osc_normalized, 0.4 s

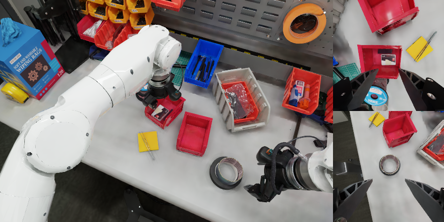R 419 -229 151, 11 30 -95, 94 -34 1, 82. L 597 134 108, 7 5 -100, -94 34 -5, 50. Camera 193 -34 772, 48 16 -86, 32 -95 0

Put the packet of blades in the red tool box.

[0.000, 0.000, 0.000, 0.000, 0.000, 0.000, -1.00, 0.036, -0.014, -0.279, 0.051, 0.012, 0.051, -0.77]
